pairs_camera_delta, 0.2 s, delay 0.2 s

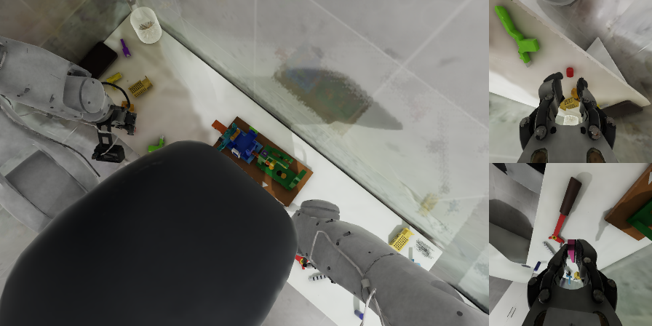R 129 184 880, -3 25 97, 17 -95 25, 14. L -330 -107 987, 12 17 98, -99 -9 14, 24. Camera 994, 0 -18 -98

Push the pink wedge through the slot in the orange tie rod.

R: position x=-83 y=-75 z=+28 rotation rx=+1.8 ry=-7.8 rz=-32.9 grip=-14 | L: position x=+0 y=+0 z=+0 grip=-1
